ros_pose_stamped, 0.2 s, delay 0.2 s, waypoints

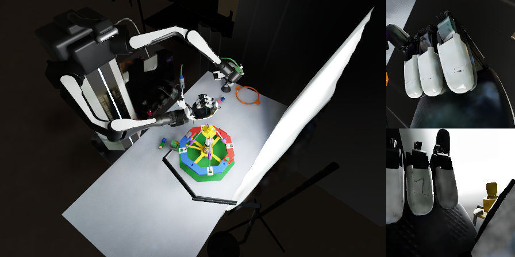R 462 131 363, 59 -53 62, -58 -80 -13, 89, tips 35 125 70, 36 10 77, 23 74 8, 39 72 -5, 53 72 -17. L 310 577 57, 13 8 -99, -48 88 0, 23, tips 31 -97 71, 31 -47 73, 20 -74 9, 32 -73 -5, 47 -73 -20. Camera 792 -290 1024, -36 40 -84, 74 67 0
right_pose: {position: {x: 0.4621, y: 0.1310, z: 0.3626}, orientation: {x: 0.394, y: -0.191, z: 0.864, w: 0.248}}
right_gripper: {position: 0.0890}
right_thumb: {thumb_x: 0.0353, thumb_y: 0.1245, thumb_z: 0.0698}
right_index: {index_x: 0.0363, index_y: 0.0096, index_z: 0.0773}
right_middle: {middle_x: 0.0233, middle_y: 0.0737, middle_z: 0.0082}
right_ring: {ring_x: 0.0387, ring_y: 0.0719, ring_z: -0.0049}
right_little: {little_x: 0.0526, little_y: 0.0723, little_z: -0.0168}
left_pose: {position: {x: 0.3099, y: 0.5767, z: 0.0573}, orientation: {x: -0.244, y: 0.967, z: 0.021, w: 0.075}}
left_gripper: {position: 0.0234}
left_thumb: {thumb_x: 0.0307, thumb_y: -0.0969, thumb_z: 0.0706}
left_index: {index_x: 0.0309, index_y: -0.0467, index_z: 0.0735}
left_middle: {middle_x: 0.0195, middle_y: -0.0738, middle_z: 0.0089}
left_ring: {ring_x: 0.0322, ring_y: -0.0729, ring_z: -0.0046}
left_little: {little_x: 0.0473, little_y: -0.0727, little_z: -0.0199}

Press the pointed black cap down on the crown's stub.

right_pose: {position: {x: 0.4626, y: 0.1315, z: 0.3628}, orientation: {x: 0.395, y: -0.190, z: 0.864, w: 0.248}}
right_gripper: {position: 0.0950}
left_pose: {position: {x: 0.3284, y: 0.5620, z: 0.1021}, orientation: {x: -0.198, y: 0.977, z: -0.009, w: 0.080}}
left_gripper: {position: 0.0000}
left_thumb: {thumb_x: 0.0307, thumb_y: -0.0970, thumb_z: 0.0707}
left_ring: {ring_x: 0.0321, ring_y: -0.0729, ring_z: -0.0047}
